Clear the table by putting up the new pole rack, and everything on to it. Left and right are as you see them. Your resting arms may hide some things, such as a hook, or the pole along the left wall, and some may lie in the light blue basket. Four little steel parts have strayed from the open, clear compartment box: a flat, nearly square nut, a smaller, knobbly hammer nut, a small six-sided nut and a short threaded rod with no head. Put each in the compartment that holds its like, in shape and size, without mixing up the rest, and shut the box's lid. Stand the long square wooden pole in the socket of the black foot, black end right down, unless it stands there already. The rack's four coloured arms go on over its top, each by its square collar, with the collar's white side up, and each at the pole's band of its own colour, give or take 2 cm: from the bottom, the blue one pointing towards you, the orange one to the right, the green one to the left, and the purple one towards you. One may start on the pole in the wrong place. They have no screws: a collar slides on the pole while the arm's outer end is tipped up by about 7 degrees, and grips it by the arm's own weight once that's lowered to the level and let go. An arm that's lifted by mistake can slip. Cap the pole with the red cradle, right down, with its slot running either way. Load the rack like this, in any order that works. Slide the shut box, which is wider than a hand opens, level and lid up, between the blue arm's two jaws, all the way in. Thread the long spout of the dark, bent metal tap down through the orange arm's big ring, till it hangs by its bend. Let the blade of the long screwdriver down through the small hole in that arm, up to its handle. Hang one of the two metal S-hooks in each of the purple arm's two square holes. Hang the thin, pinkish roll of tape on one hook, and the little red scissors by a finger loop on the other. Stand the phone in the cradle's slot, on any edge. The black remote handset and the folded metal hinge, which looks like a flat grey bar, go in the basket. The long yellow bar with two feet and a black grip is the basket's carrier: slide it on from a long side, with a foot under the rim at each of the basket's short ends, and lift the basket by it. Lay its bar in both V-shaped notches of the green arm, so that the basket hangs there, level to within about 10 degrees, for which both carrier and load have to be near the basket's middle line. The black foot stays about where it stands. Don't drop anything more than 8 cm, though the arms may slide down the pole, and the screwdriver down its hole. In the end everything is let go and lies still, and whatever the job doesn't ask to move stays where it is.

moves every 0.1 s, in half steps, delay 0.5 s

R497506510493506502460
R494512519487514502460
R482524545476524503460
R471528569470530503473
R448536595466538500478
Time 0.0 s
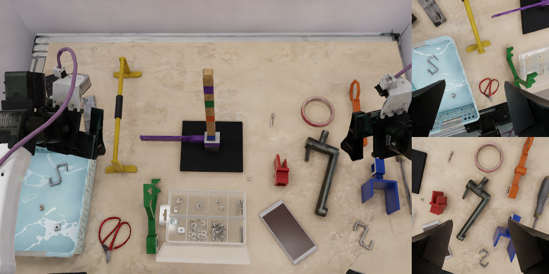C566 R585698337474573563596510528089 L432693332523588543596489473089

R434550608463544497489
R413568608465548492500
R403580602468550488500
R397586586475548484500
R398584574480546482500
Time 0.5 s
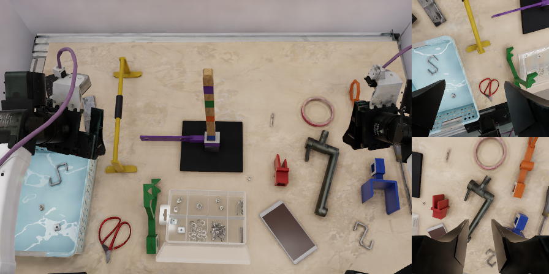C566 R580704345478582553597515517025 L432693332523588543596489473089

R412572557489538480500
R424560544495532482500
R450540529498524485500
R466522523502518488500
R488504519502512492500
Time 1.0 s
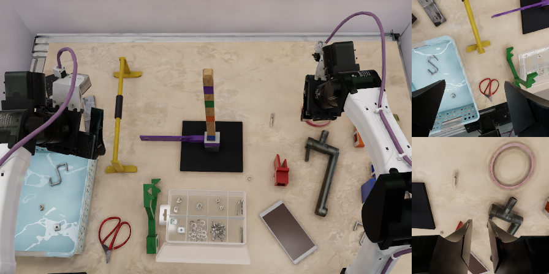C566 R558722363492593536599510496025 L432693332523588543596489473089

R500496515504510493500
R507492511504508495500
R508492509504506495500
R507492506503504497500
R507492506503504497500
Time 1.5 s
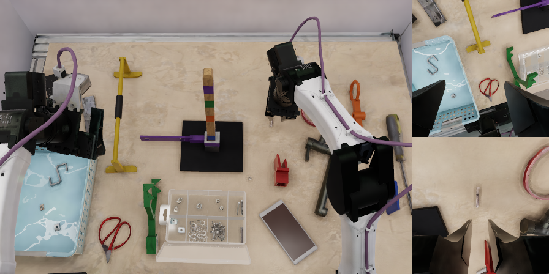C566 R545733368503595532599502486025 L432693332523588543596489473089

R504494507
R502494507
R503496505
hold
R501504498
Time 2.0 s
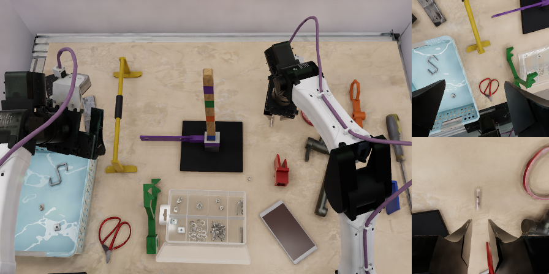C566 R545733368504595532599501483025 L432693332523588543596489473089

R501504498
R501504498
R501504498
R501504498
hold
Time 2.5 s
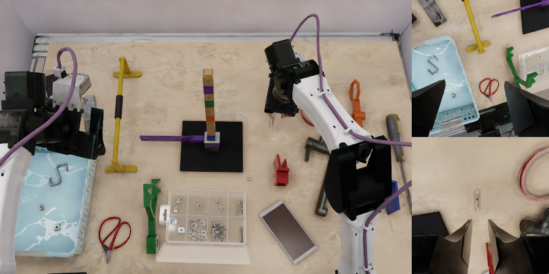C566 R546732369506594533598500482025 L432693332523588543596489473089

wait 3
R497512503
R495518509502500501500
R493538517
R491552522504502501500
R493558525
R494560521
R497548518
R497534516504502501500
R498516514
R498506512
R498500512
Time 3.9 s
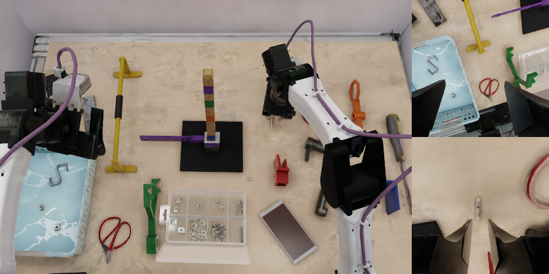C566 R545741371506595532598500482025 L432693332523588543596489473089

R497498511
R497498511
R497498511
R497498511
R497498511
